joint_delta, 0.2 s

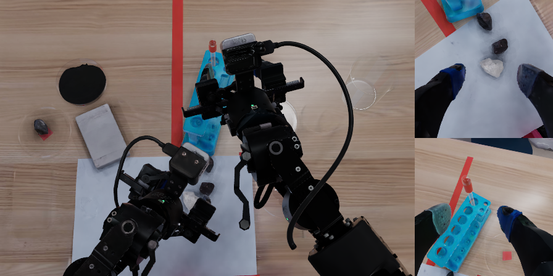R joints 13 22 -33 99 20 -21 -39, 380 -68 182, 83 20 -53, 24 -97 0, 49. L joints 6 -12 39 103 -4 5 56, 219 -1 73, 44 -31 -84, -57 -82 0, 53. Camera 45 -27 899, 30 -1 -95, -3 -100 0

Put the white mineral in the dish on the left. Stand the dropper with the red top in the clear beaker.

R500500500500500500500501 L494503510496501489502501
